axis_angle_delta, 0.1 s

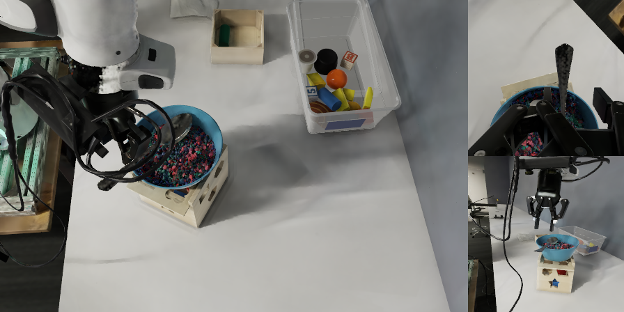R 368 -299 274, -14 -12 -98, -69 72 1, 49. Camera 530 -640 884, 3 46 -89, 100 -7 0

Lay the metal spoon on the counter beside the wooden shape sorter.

position: 0.2 -1.0 0.3; rotation: -0.57 -0.18 0.80 1.1; gripper: 5.0
